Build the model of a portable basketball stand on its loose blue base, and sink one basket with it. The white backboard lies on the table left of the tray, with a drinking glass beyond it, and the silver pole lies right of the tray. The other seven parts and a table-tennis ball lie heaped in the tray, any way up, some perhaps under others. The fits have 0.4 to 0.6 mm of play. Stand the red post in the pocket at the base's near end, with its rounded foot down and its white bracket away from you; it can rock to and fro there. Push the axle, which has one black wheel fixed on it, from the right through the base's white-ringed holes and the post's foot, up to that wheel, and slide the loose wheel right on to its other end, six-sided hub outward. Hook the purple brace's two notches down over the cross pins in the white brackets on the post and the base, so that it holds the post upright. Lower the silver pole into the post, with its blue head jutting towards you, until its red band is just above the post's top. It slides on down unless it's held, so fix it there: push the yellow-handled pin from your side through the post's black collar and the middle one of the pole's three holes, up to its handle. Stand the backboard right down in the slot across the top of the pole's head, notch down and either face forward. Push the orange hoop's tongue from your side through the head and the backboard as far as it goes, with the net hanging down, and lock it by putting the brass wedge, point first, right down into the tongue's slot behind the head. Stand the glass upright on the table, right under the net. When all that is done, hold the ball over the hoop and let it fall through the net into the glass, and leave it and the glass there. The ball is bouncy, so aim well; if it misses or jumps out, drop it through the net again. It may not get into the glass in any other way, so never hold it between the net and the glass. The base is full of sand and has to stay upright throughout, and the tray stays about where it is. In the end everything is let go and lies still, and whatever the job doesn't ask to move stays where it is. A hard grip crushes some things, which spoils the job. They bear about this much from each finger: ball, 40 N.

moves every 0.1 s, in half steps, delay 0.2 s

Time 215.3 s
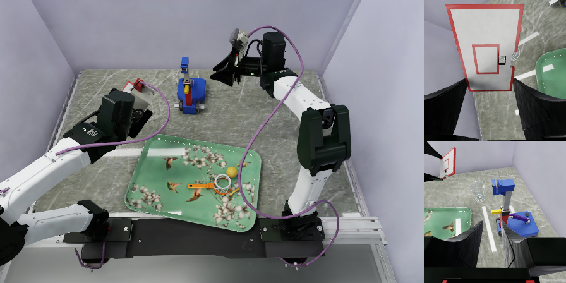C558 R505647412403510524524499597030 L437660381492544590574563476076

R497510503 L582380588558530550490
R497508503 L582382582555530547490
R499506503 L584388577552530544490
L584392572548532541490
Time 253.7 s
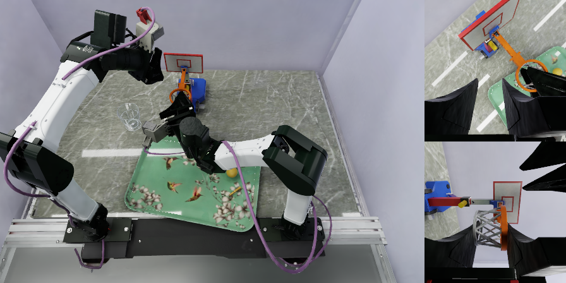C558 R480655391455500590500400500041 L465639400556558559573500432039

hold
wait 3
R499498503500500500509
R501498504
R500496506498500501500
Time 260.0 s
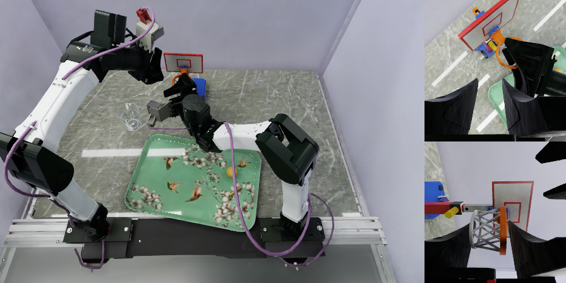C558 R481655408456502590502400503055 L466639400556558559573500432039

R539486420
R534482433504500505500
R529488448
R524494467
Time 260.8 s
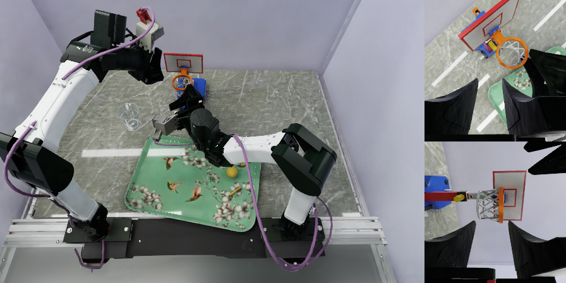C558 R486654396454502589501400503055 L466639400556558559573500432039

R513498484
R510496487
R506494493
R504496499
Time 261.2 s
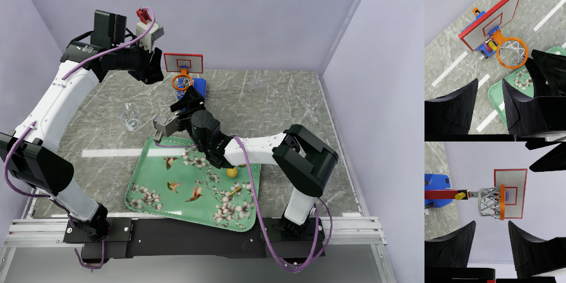C558 R487655394455502589501400503055 L466639400556558559573500432039

hold
R500504500
hold
hold
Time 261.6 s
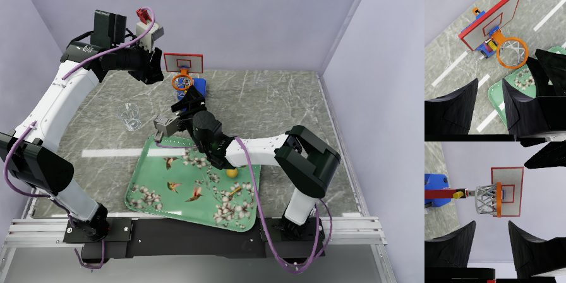C558 R488654394455501589502400502055 L466639400556558559573500432039

hold
R503510503493496498500 L508502486499512492485
R509516505487494499500 L513502473496526484485
R532524515477492502500 L506506444496536474488
R551532521468490506500 L494510419498542468500
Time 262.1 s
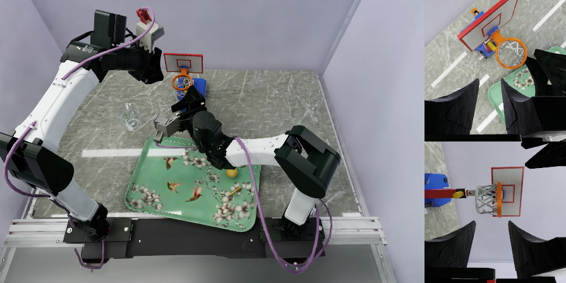C558 R488654394455501589502400502055 L466639400558557558572498430030

R587534537459494512500 L488512389508536471500
R607536542455496516500 L493502374520532475500
R605530538455498518500 L510504372534524482500
R598530530460498518500 L518508377544516487500
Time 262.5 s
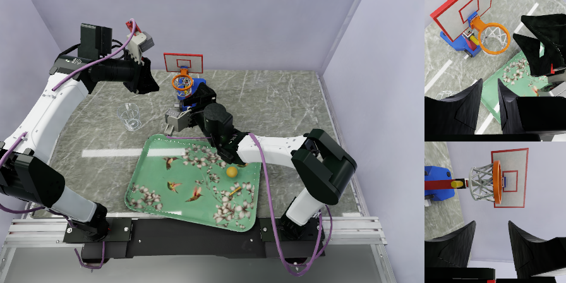C558 R498653398455507589506401511055 L464642388572551547560488421024

R568530520466498513500 L534528401549508487500
R546530514474496510500 L547544422549502487500
R519532505479494506500 L557562454544494481500
R503530503482494503500 L564572477537488475500
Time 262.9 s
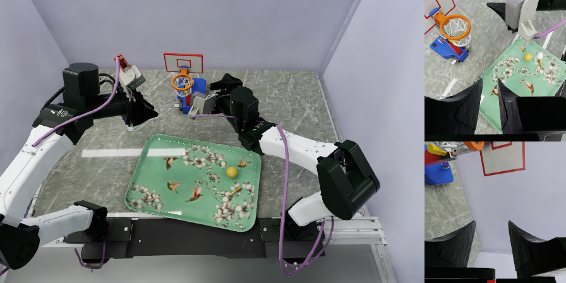C558 R516651404458514590517404523056 L468645363582533547549503413024

R497524499486494503500 L572580487526484468500
R496520500488496503500 L577578487518484463500
R498516501491496504500 L574570480510482460500
R499514503493498503500 L571564472504482455500
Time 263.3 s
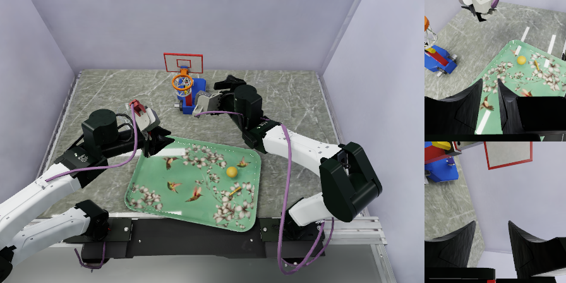C558 R517653404457517589517405527056 L479659355586521547546509412024

R499510503493498503500 L559566460495480459500
R501506504 L551566450490480463500
R499504503 L547566449485478474500
R499498503 L546570452483474483500
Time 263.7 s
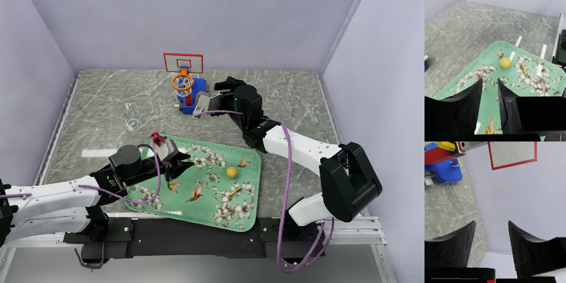C558 R517654404456519588518406530056 L492677344589513544544502410024

R499494503 L552576462483470496500
R497492503 L557586469487468505500
R497492503 L563580480494470511500
R499492503 L576566485497472510500
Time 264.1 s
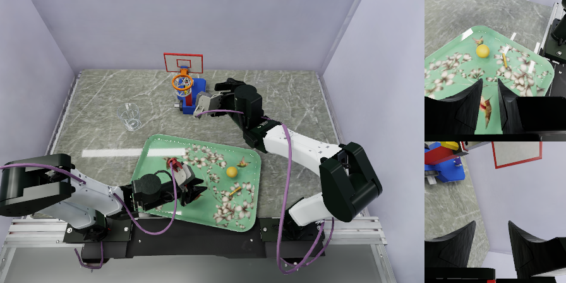C558 R517655404456521587518407532056 L502694331588520544546495411024

R499492503 L561544491501476504500
R499494503 L541536495501480504500
R499496503 L512522504501484502500
L498510512500486500500
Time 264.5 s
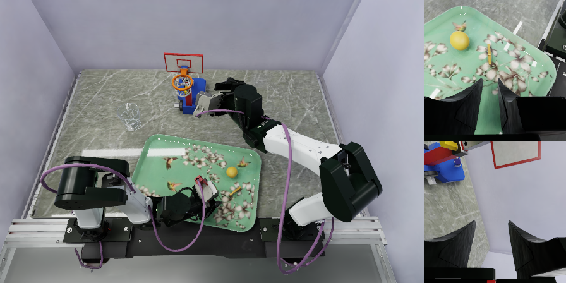C558 R517655404456521587518407531056 L514706325583528548551498414024

L492504514502488499500
L492504512502488499500
L492504512500490500500
L493504509500490500500
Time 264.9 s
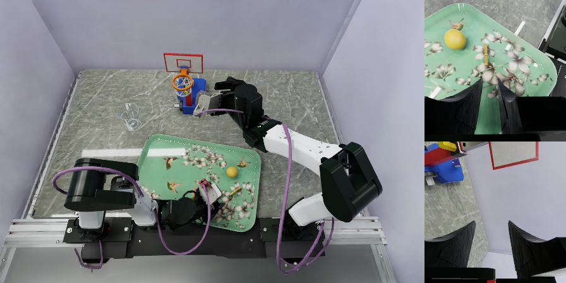C558 R517654404455520587519407531056 L516708325582528550553498415024

L494504507500492500500
L496504506
L497504503
hold
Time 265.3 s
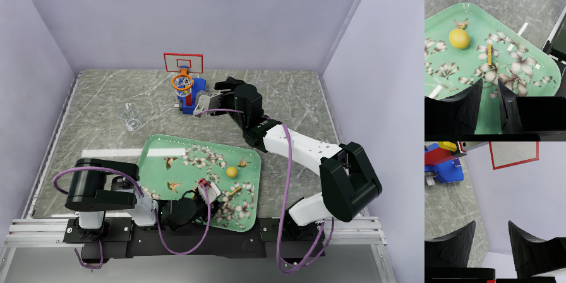C558 R517655404455520587519407531056 L515708326580528553556498417024

hold
hold
hold
hold
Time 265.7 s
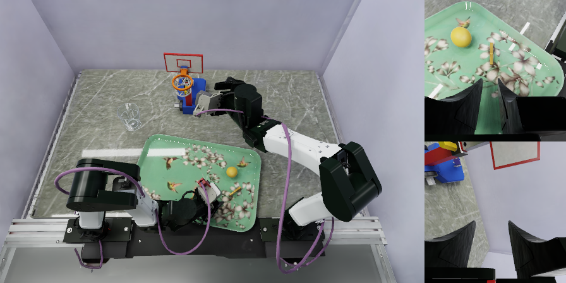C558 R517655404456520587518407531056 L515708327579527554557498418024

L510498503502502499500
L516498507503504497500
L531502518503504497500
L540508525505504496500
L545512534
L544516536506502500500
L533514530
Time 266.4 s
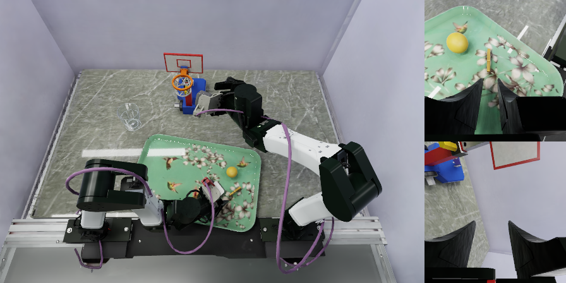C558 R517655404456520587518407531056 L520709328580525555557497418024

L527510524
L515508516
L511504511
L505504507
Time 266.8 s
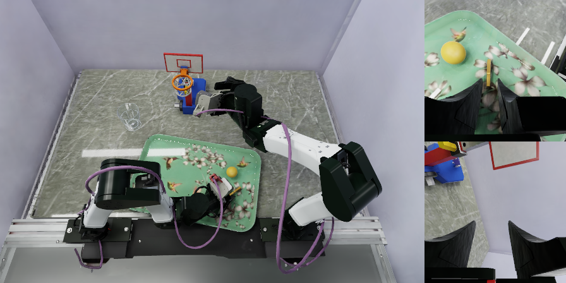C558 R516654404455520587519407531056 L525711333579524556558497419024

L502504506
L500504506
L500504506
L500502506
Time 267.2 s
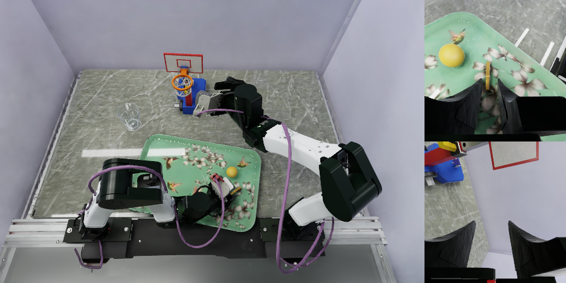C558 R516654404455520587519407531056 L526711333580524555558497418024

L500502504
hold
hold
hold
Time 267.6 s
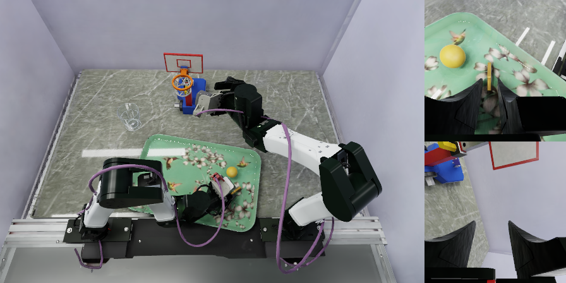C558 R516654404455520587519407531056 L526712334580524555557499418024

hold
L498500501498498501476
L498500501498498501476
L498500501498498501486
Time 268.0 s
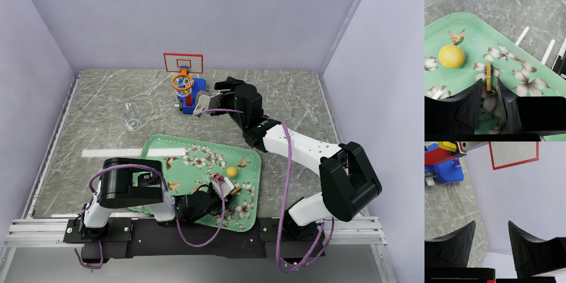C558 R516654404455520587519407531056 L526712333580524554556500417019

L498500501498498501495
L498500501498498501495
L498500501498498501495
hold
L496502500498500505495
L493490498498500507495
L491476499497500510495
L493452498498500507495
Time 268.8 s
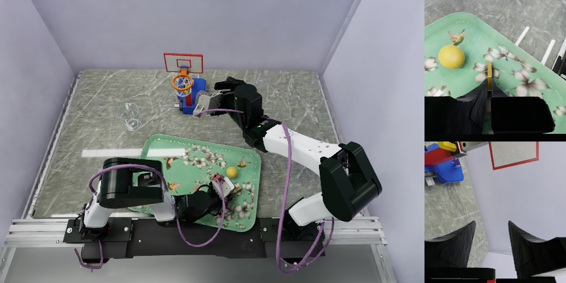C558 R516654404455520587519407531056 L526712333580525554556500417006

L498430501498500501495
L504426500500500494495
L507434502501500491495
L504460500500500494495
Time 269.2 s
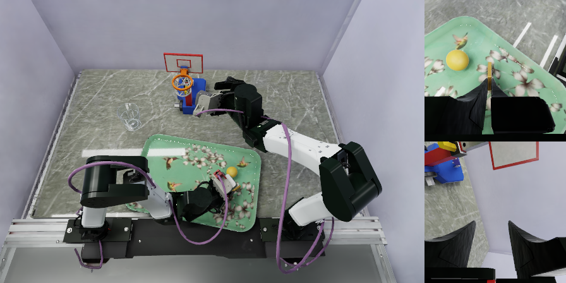C558 R516654404455520587519407531056 L526704333580527554556501417006

L502480499
L502484499
L504482500500500494495
L506478500499500492495
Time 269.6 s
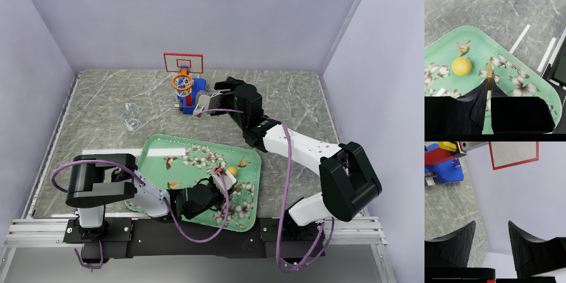C558 R516654404455520587519407531056 L526702333580527554556501417006

L506476500501500491495
L507478502501500491495
L506480500502500493495
L504486500
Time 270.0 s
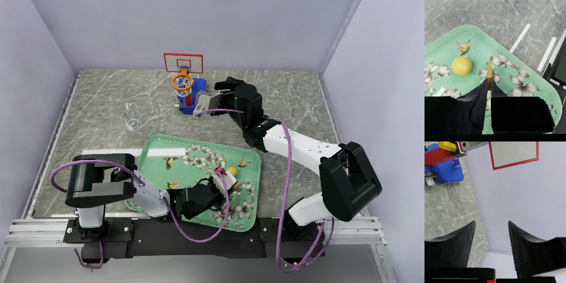C558 R516654404455520587519407531056 L526701333580527554556501417006

L504490500
L504492500
L503496501
L502498499
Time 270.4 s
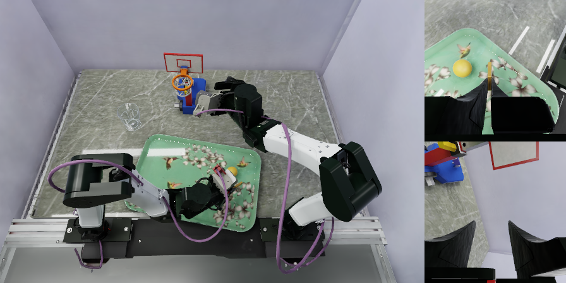C558 R516654404455520587519407531056 L526700333580525554556500417006

hold
hold
hold
hold
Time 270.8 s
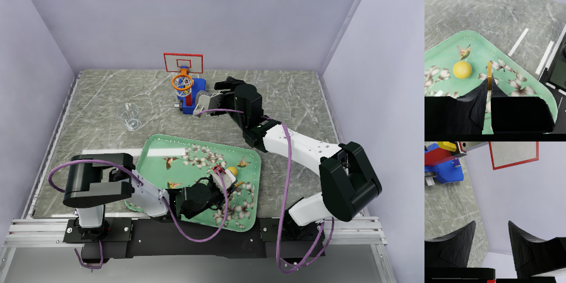C558 R516654404455520587519407531056 L526699333580524554556499417006

R500516494485502506494 L495498504488494492495
R499532487470504512494 L491494510476490484495
R497542475449508524495 L478480526458480469495
R496546463433514537500 L465466542444472455495
R497538448421520546500 L446460554434464446495
R496534435414526553500 L433468554426464443495
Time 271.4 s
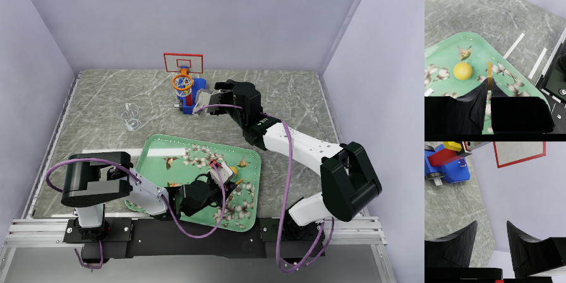C558 R516657403457529585526413543050 L526693337579520558561480424006

R497528422410530555500 L428478552423464440495
R497524411408534556500 L430482551421466436495
R497526405407538554500 L430486551422468434495
R496528403406542550500 L432486550424470433495
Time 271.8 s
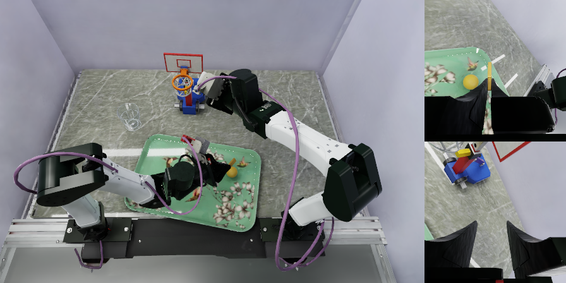C558 R516657399459544580549437560050 L518683348573513567561443445006

R495534405405548548500 L435492547433472438495
R495542410404552544500 L440494543441476444495
R493550412404556540500 L451508528455484462495
R496548413405560537500 L460522518465490477495
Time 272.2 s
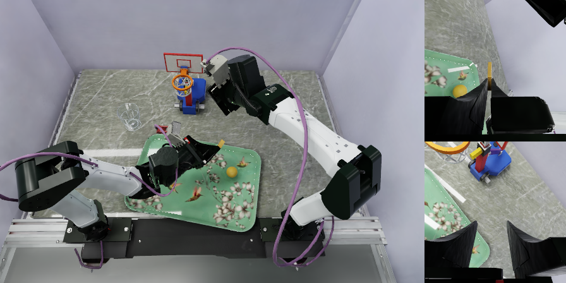C558 R515654390460560569573476563050 L509673358564509576539411477006

R497542415408566534500 L474536504476496492495
R498538417411570531500 L483544494482500503495
R496536418413574525500 L489552489486502508495
R498536419414576523500 L489552489489502511495
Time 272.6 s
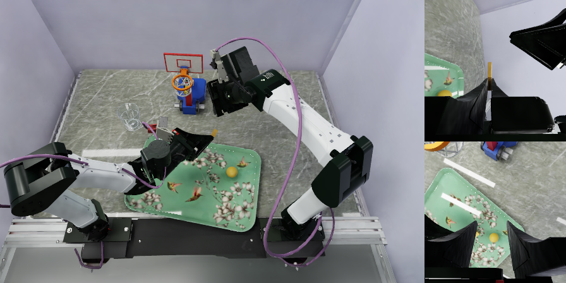C558 R512658382464576554589512543050 L505668363560507579523403490006

R501534420417580518500 L489550489490502513495
R503532419419580513500 L489550489492504512495
R504526428428574509500 L490544491492502512495
R503522437437566503500 L493530494495502509495
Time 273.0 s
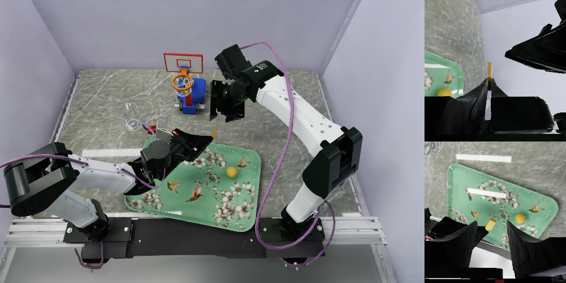C558 R511662375470588537595531504050 L504670363560509579523403493006

R506518448451550500500 L497516499
R505512459463536498500 L500508500
R510510466473522498500 L501504502
R509506468480514497500 L499504503
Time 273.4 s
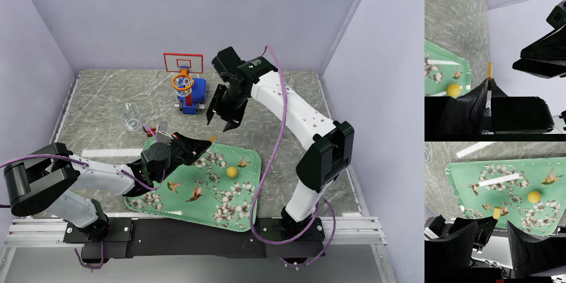C558 R510664370475594524590531470050 L503674362561513578527404495006

R511504472484508498500 L499504503
R511504472484506498500 L501504502
R511504474485504495500
R512504476488502496500
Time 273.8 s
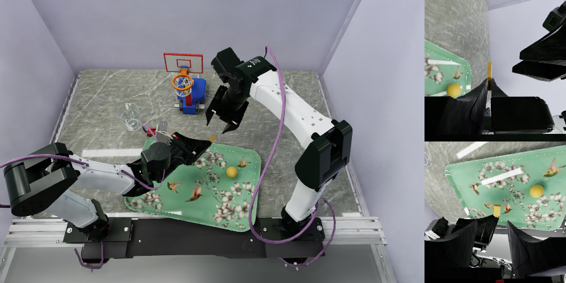C558 R509665369476595521588530463050 L503674362561513578527404495006

R508504482490500497500
R505502490
R502502495
hold
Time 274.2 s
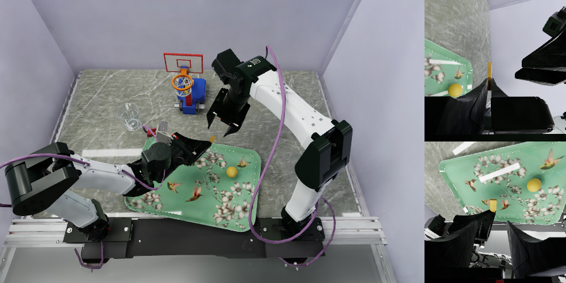C558 R510665367477596516588527460050 L503675362561514578528404496006

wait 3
R495508509503500501500
R489516515505502502500
R483532517505502502500
R478552521503504503500
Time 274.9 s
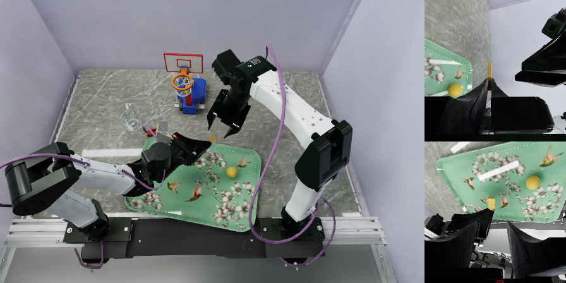C558 R511665366478596515588527460050 L503675362561514578528404496006

R483570517
R484576515498504501500
R487564510500502500500
R488550507500500500500
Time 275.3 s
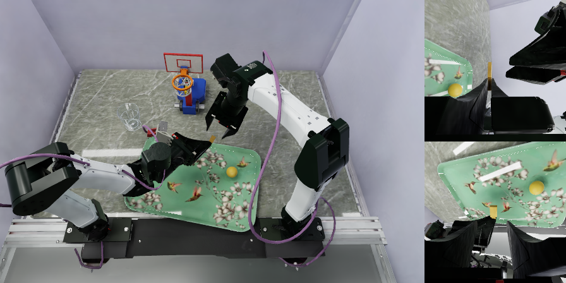C558 R509671368477596516587527459050 L503675362561514578527404496006

R489536504
R492528501
R495524498
R496520495
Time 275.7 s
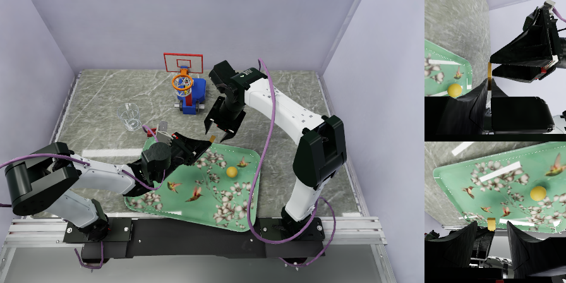C558 R508676369477596516587527458050 L503675362561514578527404496006

R496518495
R496518495
R498518494
R499514496
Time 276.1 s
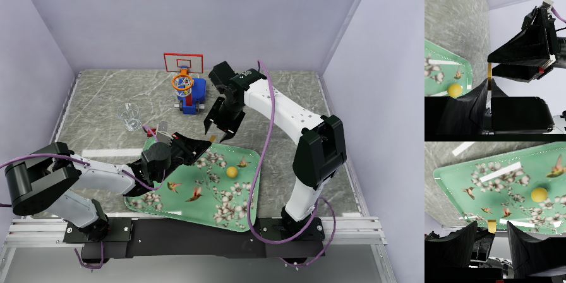C558 R508677369477596516587528458050 L503675362561514578527404496006

R499508498
hold
hold
hold
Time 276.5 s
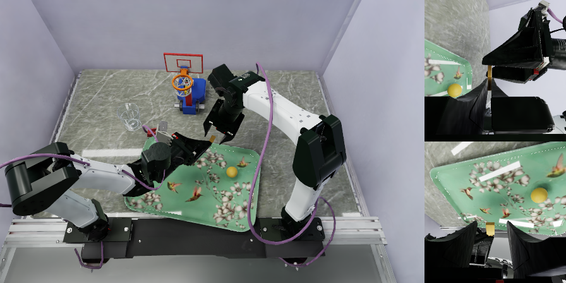C558 R508679368477596515587527458050 L503675362561514578527404496006

hold
hold
R502498499499500498460
R502498499499500498460
R502498499499500498462
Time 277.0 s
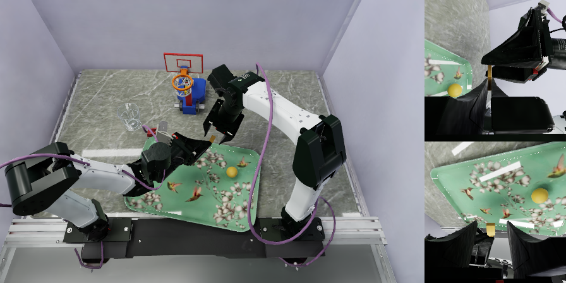C558 R508679368477596515587527458039 L503675362561514578527404495006

R502498499497500499486
R502500499499500498487
R502498499499500498487
hold
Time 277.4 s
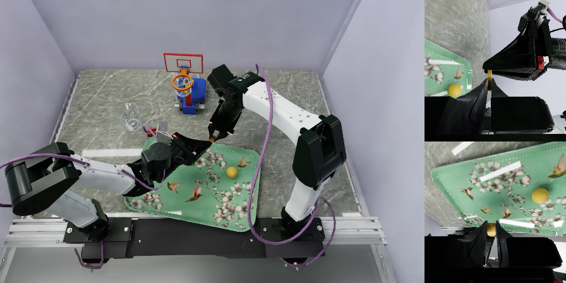C558 R507679368477596515587527458013 L503675362561514578527404495006

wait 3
L500498500500500500514
L500498500500500500514
L500498500500500500513
R498496505
R496494506
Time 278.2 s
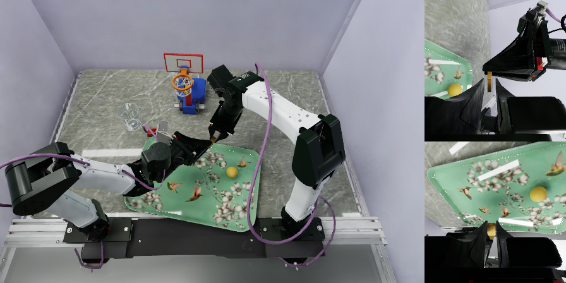C558 R508680368478597513587525458013 L503675362561514578527404495018

R496494506
R496494506
R496496506 L494500496
R498496505 L487502490498498501500
R498496505 L476502477
R497496503 L463502465497496503500
R497496503 L456508453498498505500
L456508448
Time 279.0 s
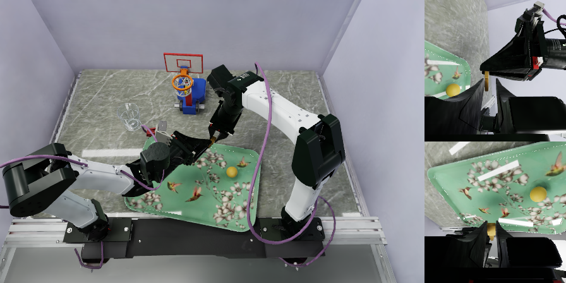C558 R508679368478597514587526458013 L502673360561512578526404495019

L464510458497498503500
L470518469495498504500
L477530485494498507500
L482536492493498509500
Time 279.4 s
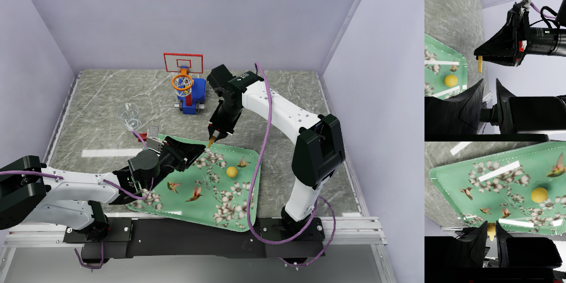C558 R507679368478596515587526458013 L498669354562509578524403492019

L487534494493498509500
L488532496494498507500
L488530496494498507500
L488528496493498505500
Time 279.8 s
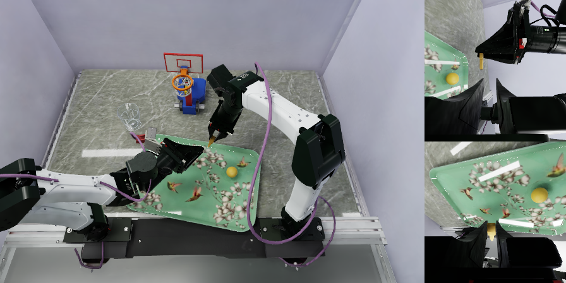C558 R507679368478596515587526458013 L497669353562510578525403493019

L490524495495498504500
L493514498
L497504499
hold
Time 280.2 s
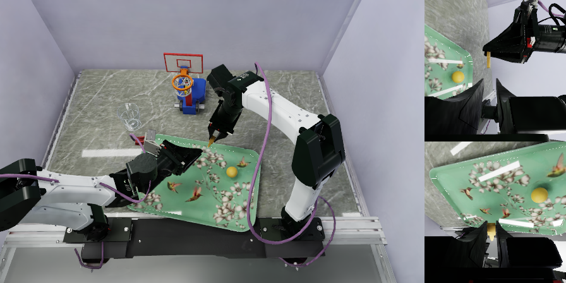C558 R507679368478596515587526458013 L495673352561513578527404495019

hold
hold
hold
hold
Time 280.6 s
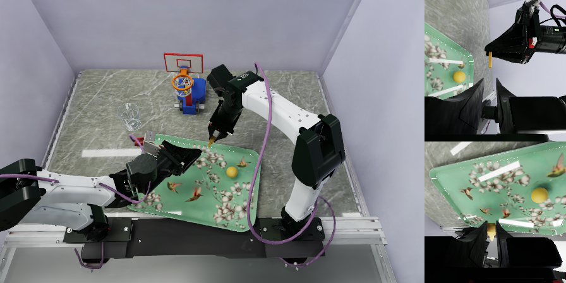C558 R507679368478596515587526458013 L495673352561513578527404495019

R501492504506486509490 L495508510502496516500
R501486508511470517490 L491518521504494533500
R508470527525454531490 L483498543510488554500
R516460541535442544490 L481468566517484566500
R524454561546442553490 L472424586522480573500
R520448574555442558490 L456408595525478580500
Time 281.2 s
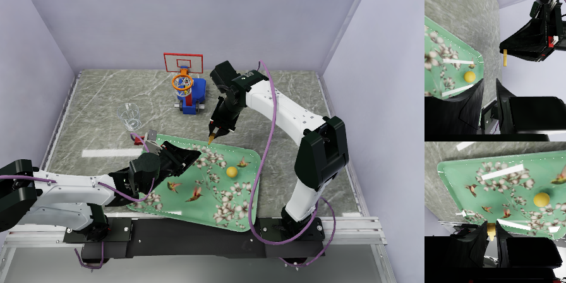C558 R508674372465592520588539473013 L495674355556522580543410495019

R509440583561446562490 L446414597522478590500
R498432589565448562490 L439422595518478596500
R497426591570450558490 L441436596512478603500
R501422590574450552490 L446448598508478607500
